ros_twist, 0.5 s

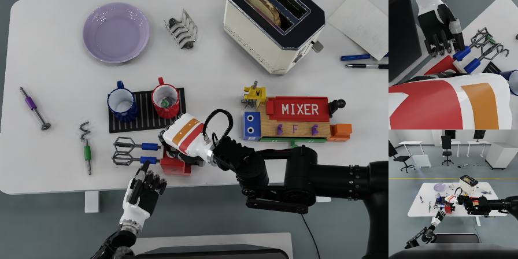R 362 87 161, -19 51 -84, 69 67 26, 0, tips -48 117 191, -56 143 211, -55 106 159, -75 108 152, -96 111 146. L 349 141 121, 91 -8 41, 41 -6 -91, 30, tips 34 110 188, 39 173 197, 42 129 142, 58 138 132, 77 146 123. Camera 166 35 1075, 26 -1 -97, -3 -100 0

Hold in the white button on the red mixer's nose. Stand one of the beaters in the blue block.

right_twist: {linear: {x: -0.001, y: 0.001, z: -0.018}, angular: {x: 0.00, y: 0.00, z: 0.00}}
right_gripper: {position: 0.000}
right_thumb: {thumb_x: 0.000, thumb_y: 0.000, thumb_z: 0.000}
right_index: {index_x: 0.000, index_y: 0.000, index_z: 0.000}
right_middle: {middle_x: 0.000, middle_y: 0.000, middle_z: 0.000}
right_ring: {ring_x: 0.000, ring_y: 0.000, ring_z: 0.000}
right_little: {little_x: 0.000, little_y: 0.000, little_z: 0.000}
left_twist: {linear: {x: 0.005, y: -0.001, z: 0.002}, angular: {x: 0.00, y: 0.00, z: 0.00}}
left_gripper: {position: 0.027}
left_thumb: {thumb_x: 0.000, thumb_y: 0.000, thumb_z: 0.000}
left_index: {index_x: 0.000, index_y: 0.000, index_z: 0.000}
left_middle: {middle_x: 0.000, middle_y: 0.000, middle_z: 0.000}
left_ring: {ring_x: 0.000, ring_y: 0.000, ring_z: 0.000}
left_little: {little_x: 0.000, little_y: 0.000, little_z: 0.000}
